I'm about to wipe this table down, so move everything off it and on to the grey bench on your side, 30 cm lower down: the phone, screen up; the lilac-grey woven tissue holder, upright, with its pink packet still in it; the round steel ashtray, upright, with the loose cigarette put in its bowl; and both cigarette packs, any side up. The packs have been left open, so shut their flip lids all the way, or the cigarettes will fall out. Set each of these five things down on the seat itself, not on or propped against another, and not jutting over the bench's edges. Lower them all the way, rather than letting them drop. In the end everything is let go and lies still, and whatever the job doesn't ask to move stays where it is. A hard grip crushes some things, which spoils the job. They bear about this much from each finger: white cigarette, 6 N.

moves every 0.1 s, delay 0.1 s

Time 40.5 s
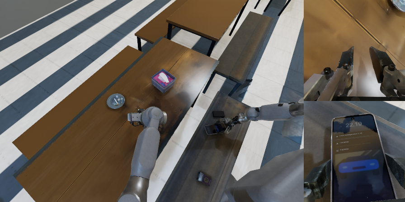C559 R632798363429570488483500599080e711663339 L472715354464584541498455589024e484648234

R502501500 L446502533506485495500
R502501499 L444501533506485495500
R502501499 L455502525505488496500
L465499518504490498500e511511524
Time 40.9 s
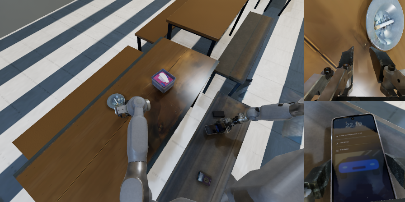C559 R632798363429570488483500599080e711663339 L452715368462583541478449583024e487653246

L482500508502495499500e507510513
L497504503
L500505499
L501503500
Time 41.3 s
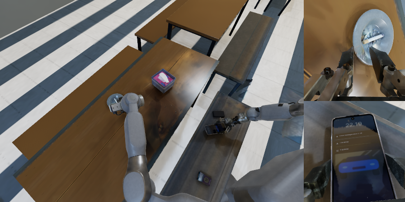C559 R632798363429570488484500599080e711664339 L445714372460582541472447580024e490655251

L501502500
L501502500
hold
hold
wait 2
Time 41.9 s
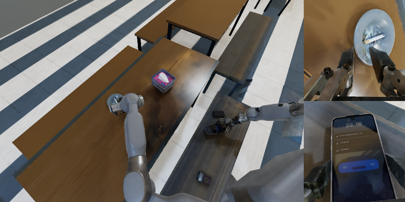C559 R632798363429570488484500599080e711663339 L445715371460582541472447580024e490655251

L498501500500504500500
L495502499500508500500
L487507497499512500500
L484511498499515500500
R500505500 L484517503500509500500e504509504
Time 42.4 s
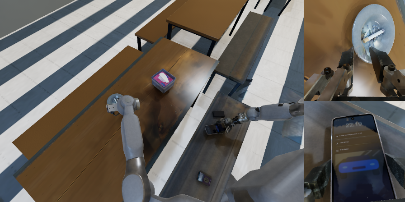C559 R632798363429570488484500599080e710664339 L444716373467582547486447584024e489656250

R500510500 L485522506e509512513
R499515500 L494521509
R498518499 L494515506
R499514499e496515495 L493508502
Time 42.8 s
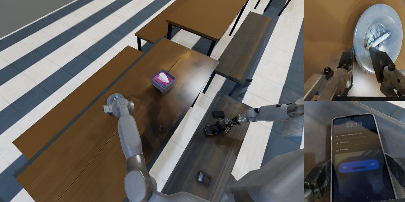C559 R633802363429570489484500599080e709666338 L440723375470582548490447584024e491659253

R500509499e500511494 L496505501
R498503502500500500514 L498502500499500500475
R498501501500500500508 L499500500499500500475
R498500500500500500507 L498499500500500500483
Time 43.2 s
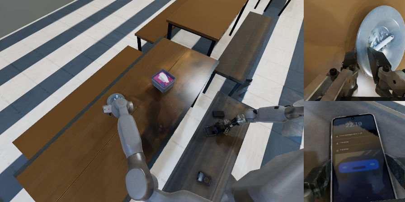C559 R633805363430570488484500599082e708670337 L439725376470582548489447584017e492659255

L499499499500500500483
L499499499500500500483
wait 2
R499493500 L499496500
R499487500 L499492500
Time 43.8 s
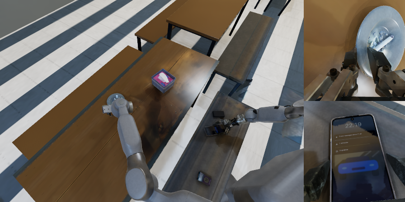C559 R633805363430570488484501599087e708669337 L439725376470583548489447584017e492659255

R500471502 L499482500
R500458502 L500475501
R499459503 L500475503
R498467502e520481491 L501479503
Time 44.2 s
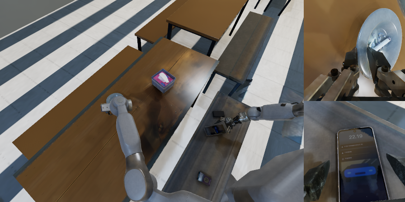C559 R633794363430571488484501599087e714662337 L438719375470583547489448585016e491657254

R499483500e512492493 L501489502
R499493500 L500494502
R501500498 L500498501
L501498501
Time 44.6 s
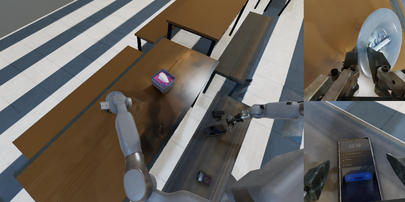C559 R632788363430570488484500599087e718658335 L438716376470583548489448585016e491655254

L501498501
hold
hold
hold
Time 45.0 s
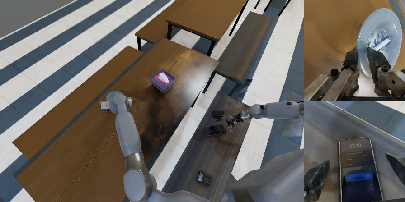C559 R632788363430570488484500599087e719657335 L439715376470583548490447584016e490655253

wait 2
R497493503500501500500 L504495495500501500490
R493486506500502500500 L509490489500502500490
R482467513501505501460 L520480476500506501490
R474453518501508502460 L530473466500509500490
R468442521501509503460 L537475459500510500490e490507446
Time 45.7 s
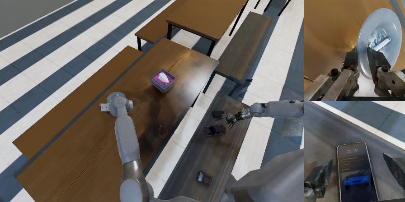C559 R629780366430571492489501599069e721653334 L443709368472583549493448585016e487655244

R467441521501509502460 L542481457501510501490e495510446
R466439522501509502469 L547494453500511500490
R466439521502509503481e512488490 L547500450500511500490
R467439522502509503494e510491491 L546503449500511501490
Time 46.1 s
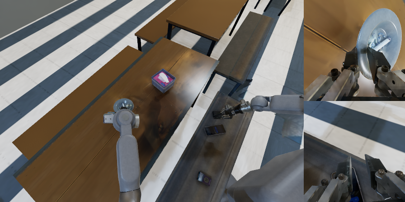C559 R618759375429570502504501600021e726645331 L458703349479582553504447585016e485655221

R468440520501509503500 L547505449500511500490e508497441
R468440520501509502500 L547504449500511500490e511492443
R467439521502509502500 L546504449500510500490
R466439521502509502500 L545504448499510500490
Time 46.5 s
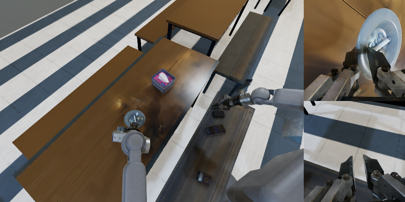C559 R606737383429569513518500598017e728642329 L474703328486582556516446583016e487650196

R467439521502509502500 L546505448499511500490
R463442523502508503500 L546505447499511500490
R461446524502508503500 L546507445498510500490
R457454527502509502500 L546509446498510500490
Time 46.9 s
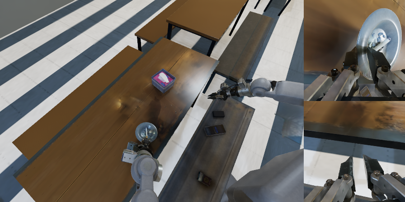C559 R595715392431568524532500595017e725642333 L491703307494582557528446580016e496629175

R454458528502508502500e467517527 L545510446499510500490e539426473
R449466531501508502500e458518530 L542517449498510499490e536436483
R448471536501509503500 L540526451497510499490
R446476536501509502500 L535535458498509499490
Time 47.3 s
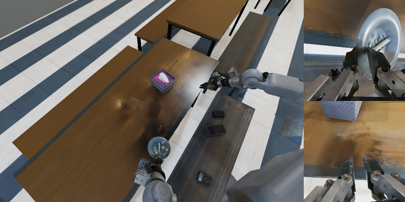C559 R578701404434567534545499590017e711647343 L506707288501582558540447575016e509604165

R446477537501510502500e444489532 L532542461498508498490
R446479538501509501500 L528552466498508498490
R447479538501509500500 L525558468499509498490
R447482538501510501500 L524562470499509498490
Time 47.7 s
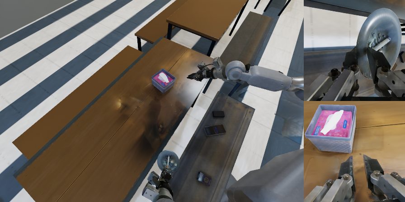C559 R557693419438565543557500582017e690646355 L518724274509582557550447568016e510600166

R447483537501510501500 L520563469498508498490
R452503533500510501500e438493509 L521562470498508498490
R456518531501510501500e441495504 L519562470498508499490
R471529524501508499500 L520562470498508499490
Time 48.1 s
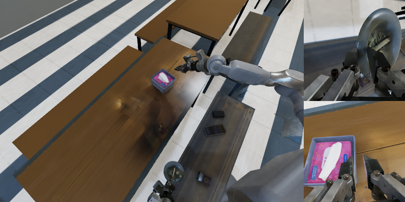C559 R537690433443563552568501574017e666645360 L526748264517582555559447561016e500612172

R479528516500506499500 L519563470498508499490
R491516510500503500500 L519563469498508499490
R497508503e494490501 L518562469499509500490
R500501502e499484502 L518562470499509500490
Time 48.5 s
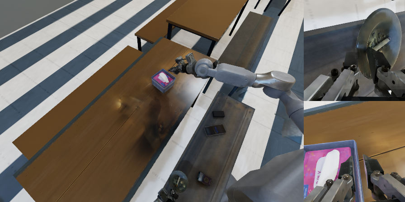C559 R530699438446564555572501569017e654646360 L534771254524582552566447553016e494630176

R502498504 L517562470498508500490
R502498503 L510551479498505500490
L503540488e507534500
Re499490501 L499521495e506519497
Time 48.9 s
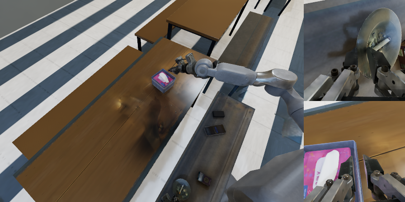C559 R530699439446563556572500569017e654642360 L540793246529582549570447547016e494647179

Re499490501 L500508496
R501499502 L500502497
L501501498
L502501498
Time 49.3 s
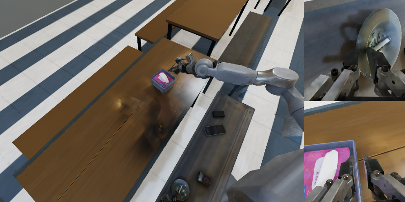C559 R530699439447563556572500569017e653640360 L539796246529583549570447548016e495651179

L502501499
hold
hold
hold
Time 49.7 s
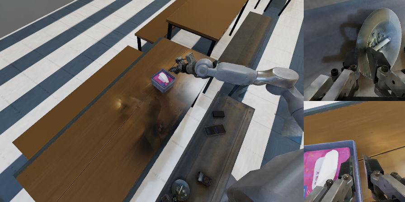C559 R530699439446564556572500569017e653640360 L539796245529583549570447548016e495651179

hold
R499504500
R498509500
R497519499 L500505499
R496527497 L500509499
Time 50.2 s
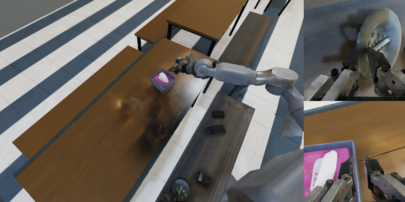C559 R530700440446563556572500569017e653641360 L539797245529583549570447548016e495652179

R497527497e493503499 L499515499
R499523498e494501499 L499518499
R500514500 L499514498
R500508500 L498508498
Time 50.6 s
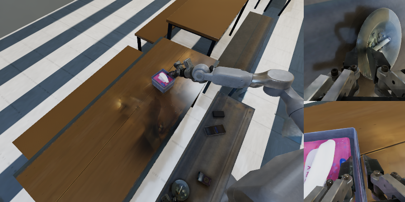C559 R529709439446563556572501569017e651642360 L540802246529582549570447547016e496656179

R500505499500499500482 L497505497499500501514
R500503499500499500482 L497504496499500501508
R500502500500500499490 L498503497499500501506
R501503500
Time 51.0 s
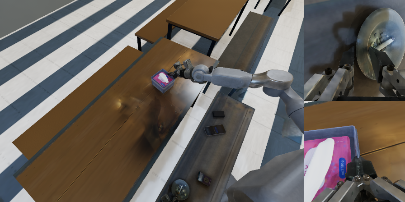C559 R528710439445563555572501570002e650643360 L539803245529582549571447547023e496658180

R502503500
R502503500
R501499500 L498495497
R501495500 L497490496
R501485500 L494478491
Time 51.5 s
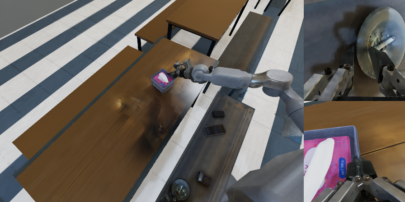C559 R529710439446563555572500570002e650642360 L539802244529583548571448547023e496656179

R500475500 L494469488
R498473500 L494472488
R496474500e502482502 L498478492
R496483500e501486501 L500488496
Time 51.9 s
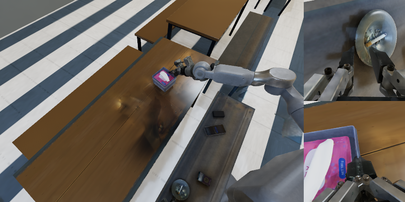C559 R530705439448565555572500569002e651639360 L536793240528583548571448548023e494646178

R497489502 L501496499
R497494500
R497494500
R497494500
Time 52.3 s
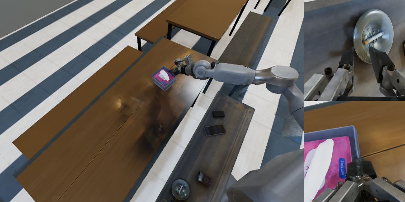C559 R530703439447565555572499569002e651637360 L536791239529583548571448547023e494643177

R497494500
R497495500
R498496500
R498497500
R499498500
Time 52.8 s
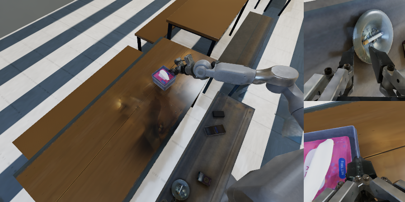C559 R529701439447564555572500569002e651636360 L536791239529583548571448547023e494643177

hold
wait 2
R504494495500498500499
R508488490500496500499
R518477479500493500499
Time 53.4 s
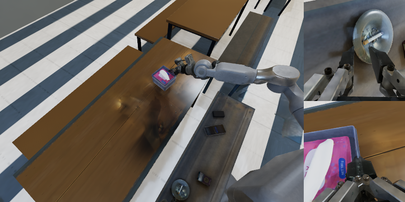C559 R530700437446564554571500571002e654635360 L536791239529583548571448548023e494643177

R526469470500490500499
R532476462500488501499
R536487458500487501499
R540505452500487499499e557490490
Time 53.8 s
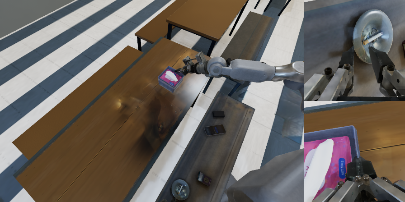C559 R540690425438563546560500580002e672630360 L536791239529583548571448548023e494643177

R542513451500488499499e555493487
R542516450500487499499
R542516450499487499499
R542516451499488499499
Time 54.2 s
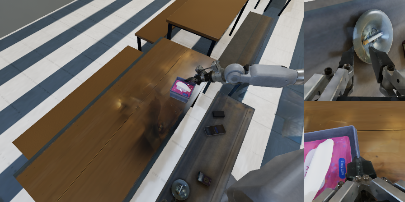C559 R555694406430563534543500590002e693628355 L536791239529583548571448548023e494643177

R542515451499488500499
R542516451499488500499
R542516451499488499499
R540518452499488499499
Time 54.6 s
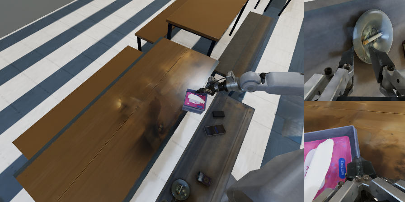C559 R571699386425563521526499597002e712629345 L536791239529583548571448548023e494643177

R539520454499488500499
R537528458499488500499
R535536461498489499499
R531544465498489499499
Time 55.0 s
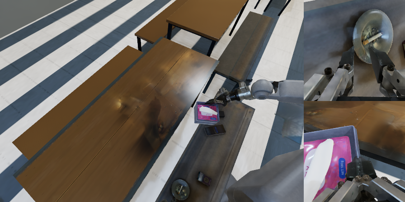C559 R585706369423563507508499600002e725631334 L536791239529583548571448548023e494643177

R528549468498488499499e509511490
R526557472498489498499e502512498
R524560477498490499499
R523562475498489498499
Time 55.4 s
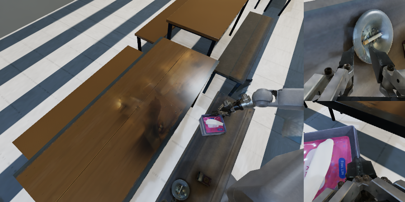C559 R594724356422563493490498599002e727635331 L536791239529583548571448548023e494643177

R524564474498488498499
R523563475498488498499
R524563476498488498499
R524563475499488498499e484527511
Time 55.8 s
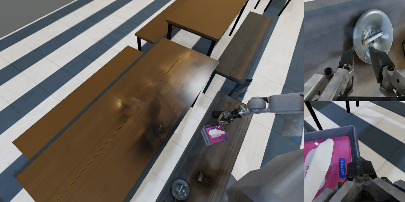C559 R601747347425562479472498596002e722640336 L536791239529583548571448548023e494643177

R524563474499488497499e484531509
R522561476498489498499
R520559477499490499499
R514551486499494498499
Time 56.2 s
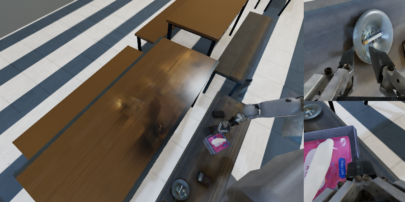C559 R609769338430563466455499589002e715650340 L536791239529583548571448548023e494643177

R509542491499498498499
R503522498
R504510497e500508497
R503503498e503504497
